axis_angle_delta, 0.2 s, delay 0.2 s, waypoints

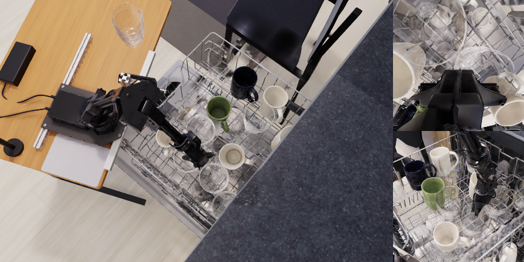R 302 0 85, 3 20 -98, -92 -38 -11, 14. Camera 366 -236 1118, -9 29 -95, 96 29 0

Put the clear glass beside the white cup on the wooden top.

position: 0.1 0.1 1.0; rotation: 0.38 0.83 0.42 0.7; gripper: 0.0
